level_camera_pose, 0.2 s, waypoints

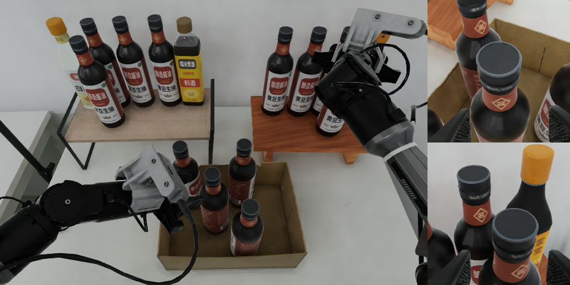R 270 342 464, 44 40 80, 88 -1 -48, 50. L -61 459 243, 72 57 40, 50 -3 -86, 51. Camera 708, -3 79 61, 100 4 0
R567586366544540580588499452050 L485615311572557540550497414051

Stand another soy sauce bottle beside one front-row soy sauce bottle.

R569581367547533582588494453051
